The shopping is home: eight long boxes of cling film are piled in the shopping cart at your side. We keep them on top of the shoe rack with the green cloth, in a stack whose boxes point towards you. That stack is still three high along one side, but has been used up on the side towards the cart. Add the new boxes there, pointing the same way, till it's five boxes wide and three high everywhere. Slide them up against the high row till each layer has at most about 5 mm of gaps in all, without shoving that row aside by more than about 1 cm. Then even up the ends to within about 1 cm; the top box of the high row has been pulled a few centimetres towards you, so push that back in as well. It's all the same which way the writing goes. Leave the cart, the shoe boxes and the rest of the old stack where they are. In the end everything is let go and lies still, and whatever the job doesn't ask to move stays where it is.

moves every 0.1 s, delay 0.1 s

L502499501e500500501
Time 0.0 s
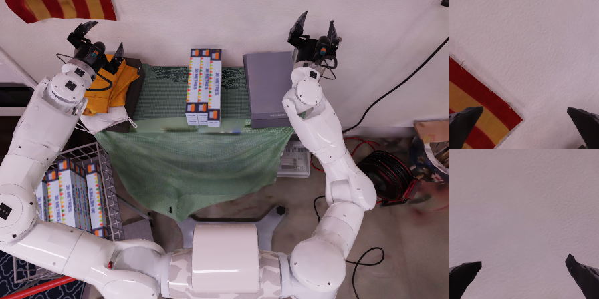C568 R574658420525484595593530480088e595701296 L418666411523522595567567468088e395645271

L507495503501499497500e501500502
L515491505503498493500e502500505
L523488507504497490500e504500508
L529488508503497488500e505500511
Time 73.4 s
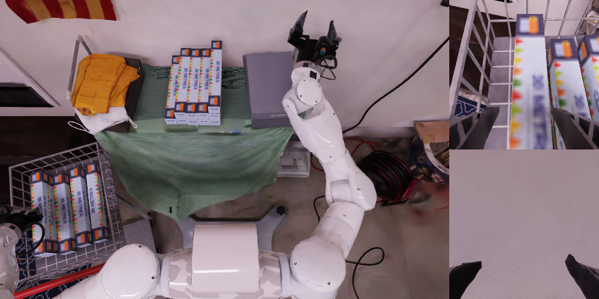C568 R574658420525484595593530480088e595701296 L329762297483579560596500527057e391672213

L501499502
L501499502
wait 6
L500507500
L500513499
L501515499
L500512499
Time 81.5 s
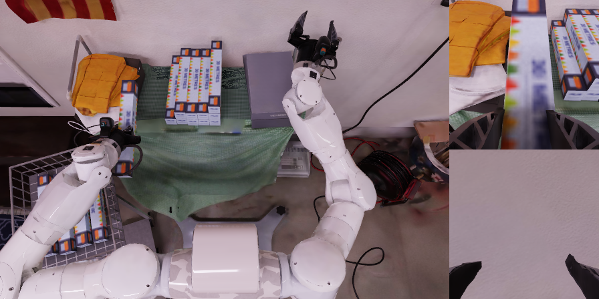C568 R574658420525484595593530480088e595701296 L426708356501567575600500499037e384673243

L523500533496501500490
L522500534496501500490
L520499534497501500490
L519500534496501500490
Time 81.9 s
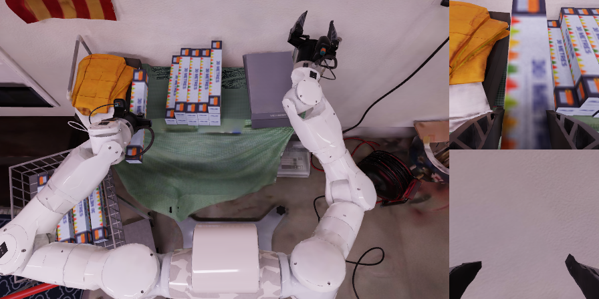C568 R574658420525484595593530480088e595701296 L432709367501570571600500499037e386675260

L517501536495501500490
L516501535495501500490
L515502535495501500490
L514502536495500501490
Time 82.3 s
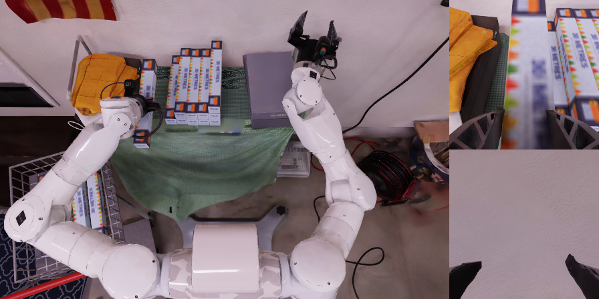C568 R574658420525484595593530480088e595701296 L438709383502576565600500498037e393676279

L513502536495500501490
L514503535495501500490
L514505536496501500490
L516505535496501499490e529487530
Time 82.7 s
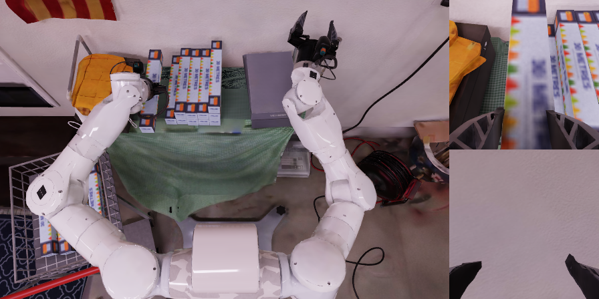C568 R574658420525484595593530480088e595701296 L441711397500580560600501499037e403675293

L515510533496500499490e529486527
L511511533498500501490
L512515531498501500490
L512523527
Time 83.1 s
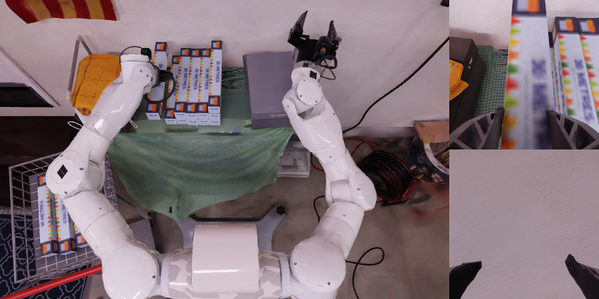C568 R574658420525484595593530480088e595701296 L444715409500582557600500499037e412673301

L510528525e529498518
L509529521e527496515
L505514514
L504512506
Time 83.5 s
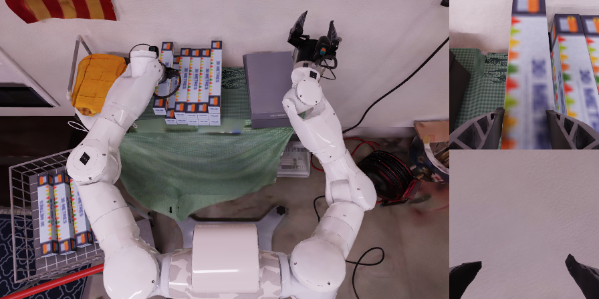C568 R574658420525484595593530480088e595701296 L447725418501583556600500498037e422673308

L504516503
L503520500e505500503
L504517500e505498502
L502510501
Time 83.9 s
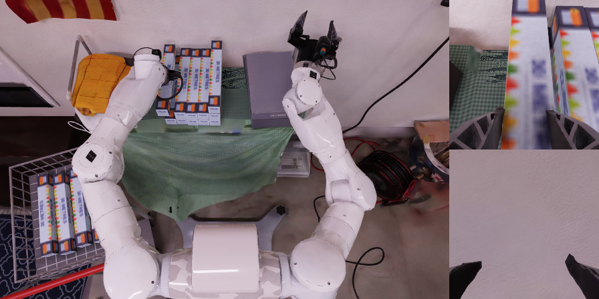C568 R574658420525484595593530480088e595701296 L448731419501583556600499498037e424673309

L503507501
L503508500
L503510500
L503510500e505497502
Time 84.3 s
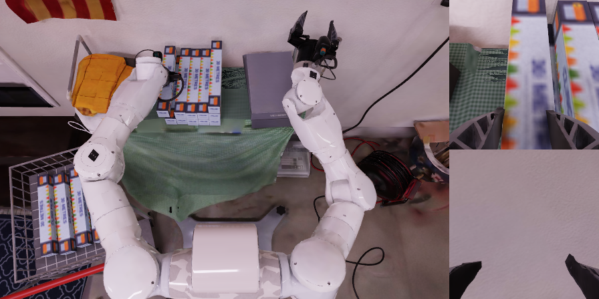C568 R574658420525484595593530480088e595701296 L448733420501583556600500498037e424673309

L503510500e505496502
L501503500
hold
hold
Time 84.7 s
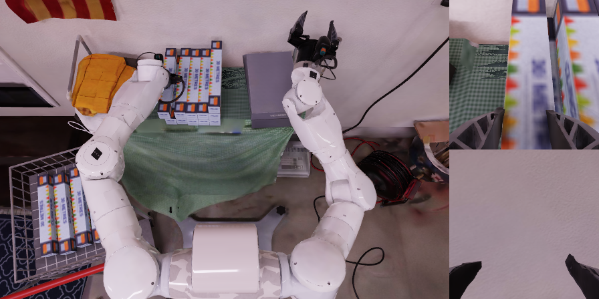C568 R574658420525484595593530480088e595701296 L448736419501583556600500498037e425673309

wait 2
L501500500499500500521
L501500500499500500521
L501500501500500500518
hold
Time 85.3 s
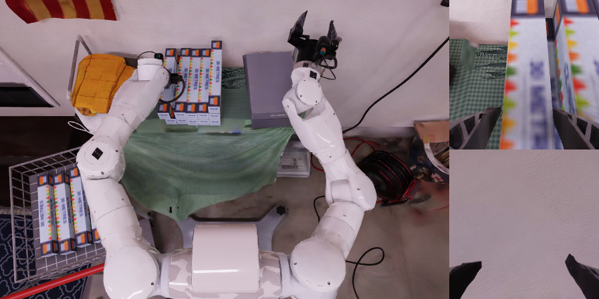C568 R574658420525484595593530480088e595701296 L448736420501583556600500498057e426673310

hold
hold
hold
L500498500500496494500
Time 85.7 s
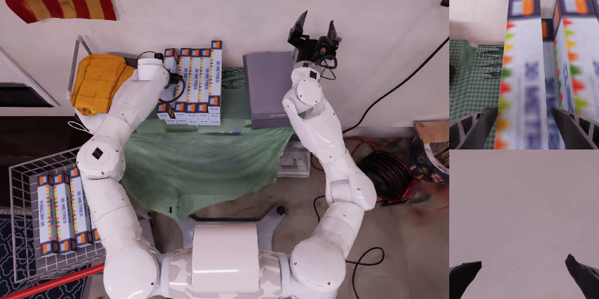C568 R574658420525484595593530480088e595701296 L448736420501583556600500498057e425673309

L499495501501492487500
L495496503500489484500
L493500504499488484500
L498502506499488484500
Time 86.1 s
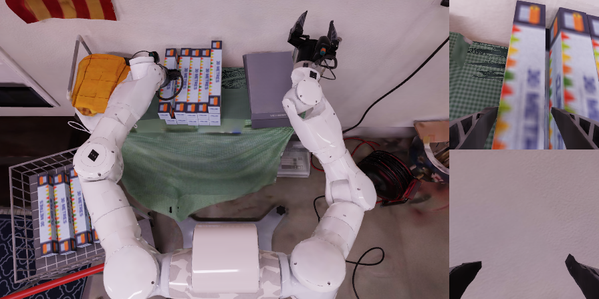C568 R574658420525484595593530480088e595701296 L450733421512581557597478511057e424674309

L501503506499488484500
L511503502499493491500
L521504499499498498500
L519503498
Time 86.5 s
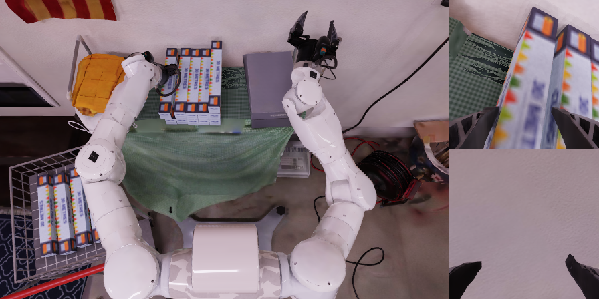C568 R574658420525484595593530480088e595701296 L451733423517579559591464521057e424676309

L510503498
L495491498499503505500
L488479498499507510500
L490463487501509514500
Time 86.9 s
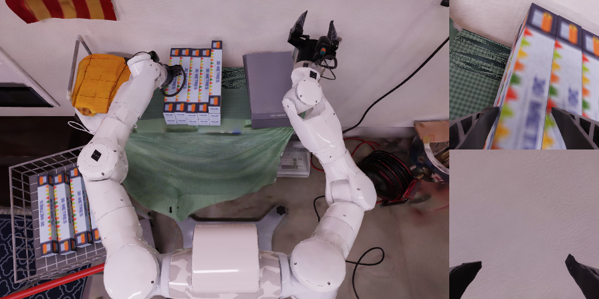C568 R574658420525484595593530480088e595701296 L453730422515581557594471516058e424674309

L496456473501509516500
L498471479501506510500e481478488
L496488494501502503500e492488495
L495500499
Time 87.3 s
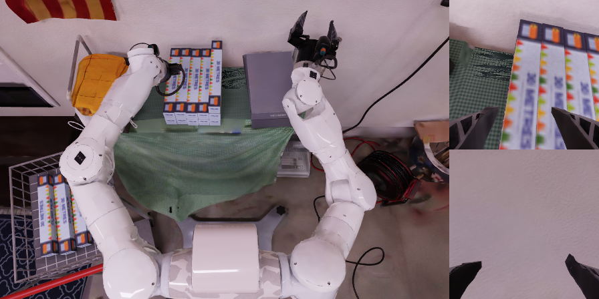C568 R574658420525484595593530480088e595701296 L452719415508582557598485508058e420667306

hold
hold
hold
hold
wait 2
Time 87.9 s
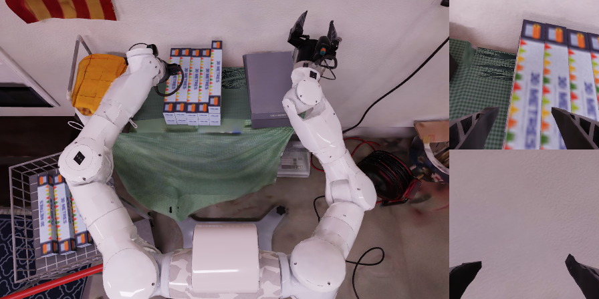C568 R574658420525484595593530480088e595701296 L452719415508582557598485508058e418666305

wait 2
L498499495
L497499491501500500500
L490497480503500502500
L486497469504500503500
L483497466504501504500
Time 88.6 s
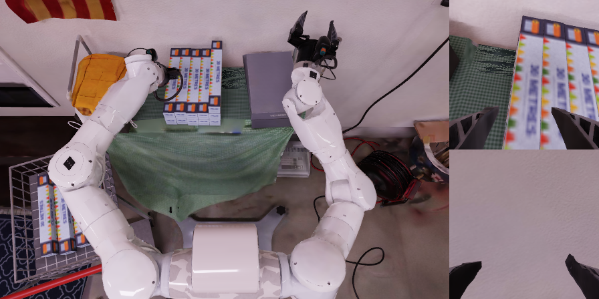C568 R574658420525484595593530480088e595701296 L451718408508580559599485506058e411666300

L483497466504501504500
L484496465504500503500
L484496465504500503500
L483497466504500503500
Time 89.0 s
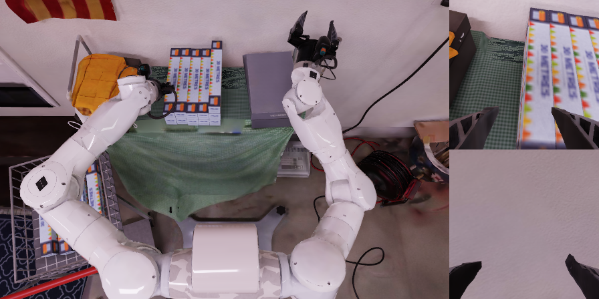C568 R574658420525484595593530480088e595701296 L447717396507577563599489503058e400667289

L484497465504500503500
L484497466504500503500
L484497466504501503500
L483497466504500503500
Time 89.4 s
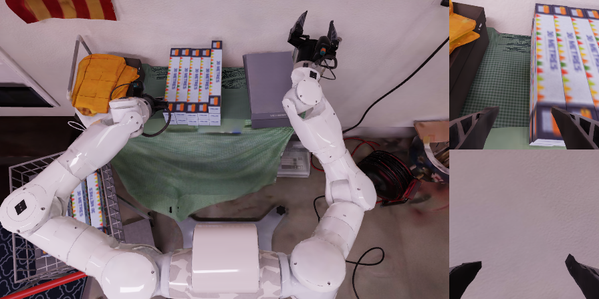C568 R574658420525484595593530480088e595701296 L441716380505573568600493500058e391669275

L483497466504500503500
L482499467504499503500
L480502467503499503500
L479503467503499502500
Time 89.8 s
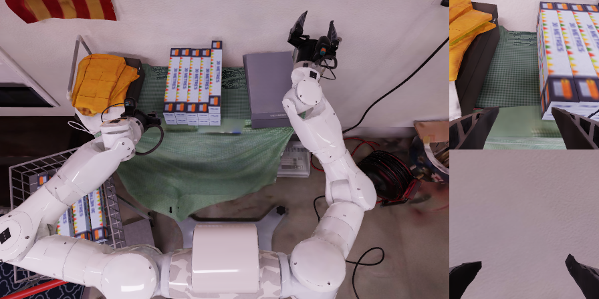C568 R574658420525484595593530480088e595701296 L436715367503570572600497499058e386672260

L478505469502498502500
L477509470
L477511471500498501500
L474514472500497500500
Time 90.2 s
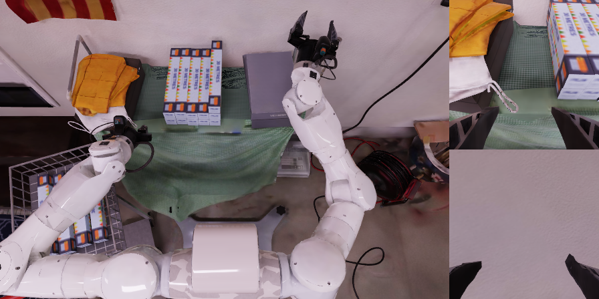C568 R574658420525484595593530480088e595701296 L427718355500568573600499500058e384676244

L474516474499497500500
L473517475498496500500
L473518477498496500500
L472520479497496500500
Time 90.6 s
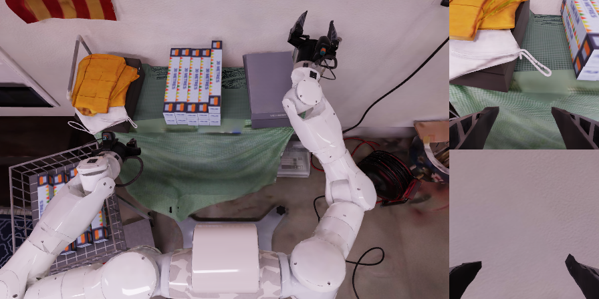C568 R574658420525484595593530480088e595701296 L418723346498568573600499504058e386678229

L472521480497496500500
L471520480497495500500
L470521479497495499500
L471520480497495499500
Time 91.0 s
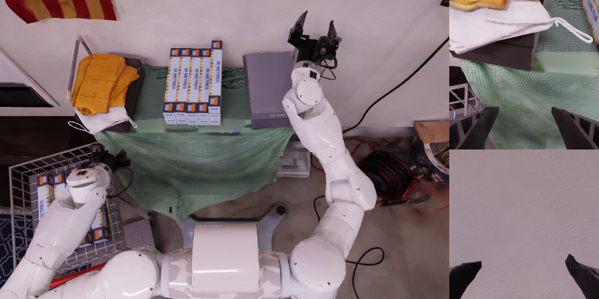C568 R574658420525484595593530480088e595701296 L408731339495571571600499508058e389679219

L470521479497495500500
L471520480497496500500
L471520480497496500500
L471520480497495500500
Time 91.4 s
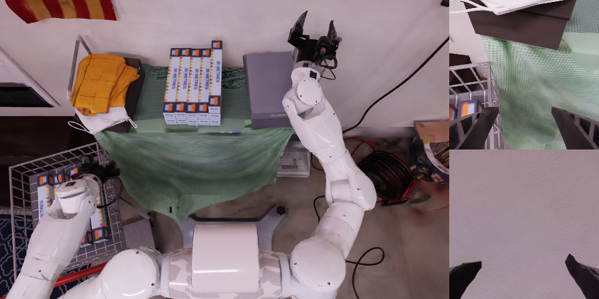C568 R574658420525484595593530480088e595701296 L399737332492573568599499512058e392679212

L471521479497495500500
L471520479498496500500
L471520479497496500500
L471521478497495500500
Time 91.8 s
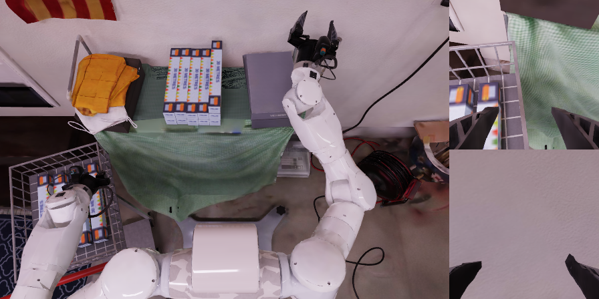C568 R574658420525484595593530480088e595701296 L387745324489575565598499518058e395678206

L472520480497496500500
L472520479497496500500
L471519479497496500500
L472520479497496500500
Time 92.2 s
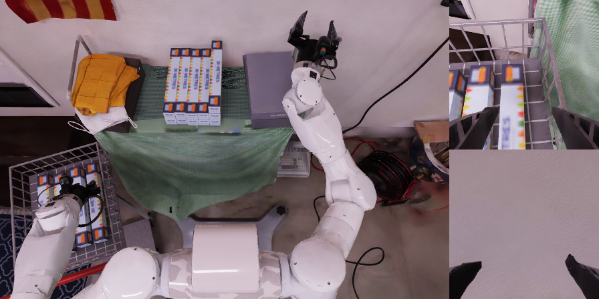C568 R574658420525484595593530480088e595701296 L378752317487577563598499522058e397676203

L472522480498496500500
L474524481498497500500
L477523482498497500500
L485516488
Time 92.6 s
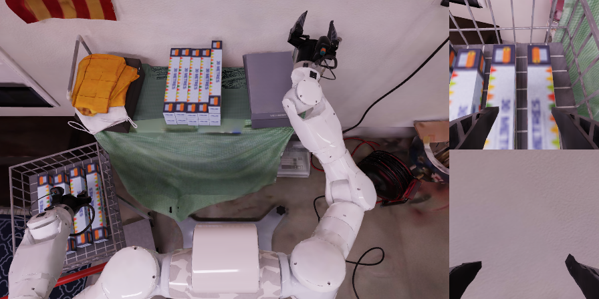C568 R574658420525484595593530480088e595701296 L367761309484578560596499527058e397675203

L490515492
L491515494
L491515494
L493512496
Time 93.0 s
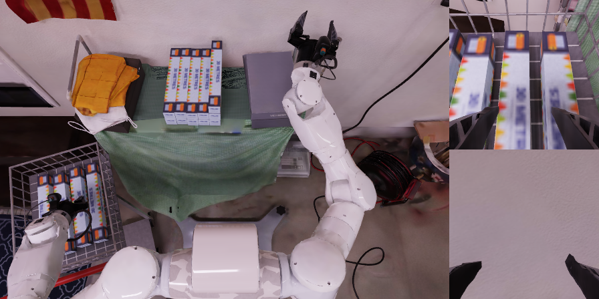C568 R574658420525484595593530480088e595701296 L363767306484578560596499527058e396676204

L495510497
L496508497
L496506498
L495506499
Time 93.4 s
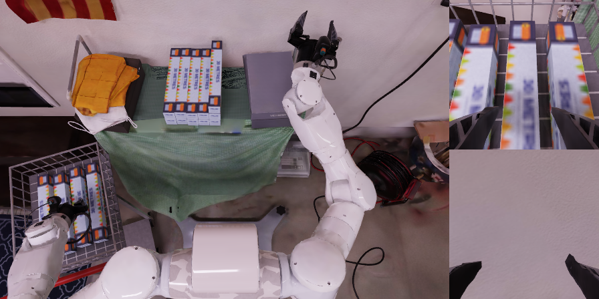C568 R574658420525484595593530480088e595701296 L362770305484579560596499527058e396676205

L495506499
L496506499
L498503500
hold
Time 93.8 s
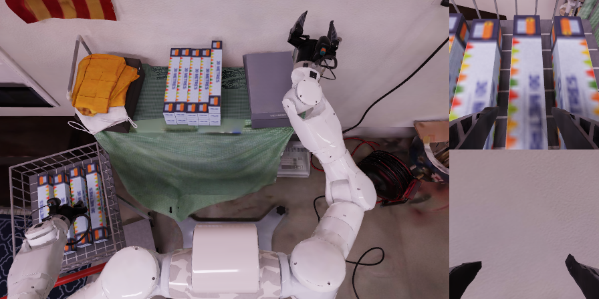C568 R574658420525484595593530480088e595701296 L360772304484579559596499528058e395676206

hold
hold
L499507501
L499514501
L499515500
